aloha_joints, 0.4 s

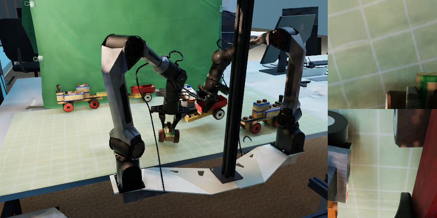R joints 30 93 -61 20 51 104, 265 -85 93, 5 32 -95, -100 -6 -7, 52. L joints -59 83 -47 18 51 -53, 184 100 73, 27 0 -96, -27 -96 -7, 31. Camera -689 424 499, 88 -31 -36, -33 -94 0
[-1.022, 1.456, -0.817, 0.315, 0.882, -0.928, 0.31, 0.518, 1.623, -1.068, 0.349, 0.890, 1.818, 0.52]

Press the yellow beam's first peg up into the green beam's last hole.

[-1.170, 1.451, -0.856, 0.649, 0.974, -1.003, 0.19, 0.598, 1.369, -1.001, 0.162, 0.856, 1.780, 0.40]
